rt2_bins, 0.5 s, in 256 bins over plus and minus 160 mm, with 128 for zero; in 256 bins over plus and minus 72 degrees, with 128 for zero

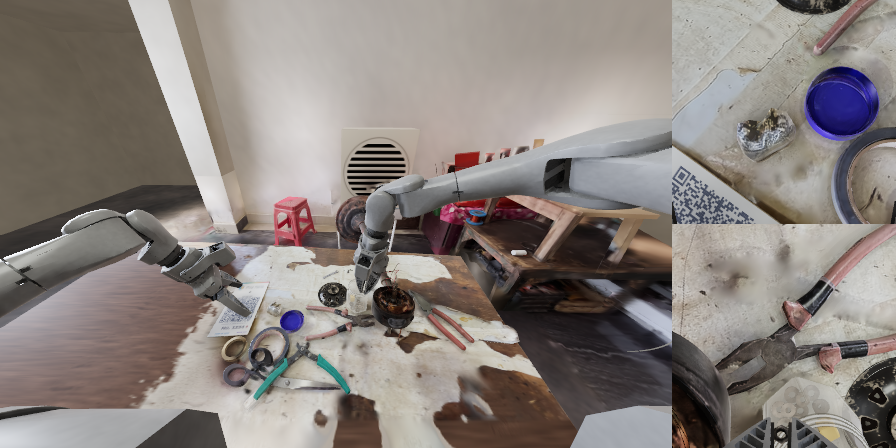R 338 -72 151, 6 6 -100, 44 89 8, 8. L 300 327 153, 24 -35 -91, -83 -55 0, 119. Base. Camera -109 27 667, 87 0 -50, 0 -100 0

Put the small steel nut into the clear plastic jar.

0 173 129 125 130 127 128 247 128 128 128 128 128 128 2 128 128 128
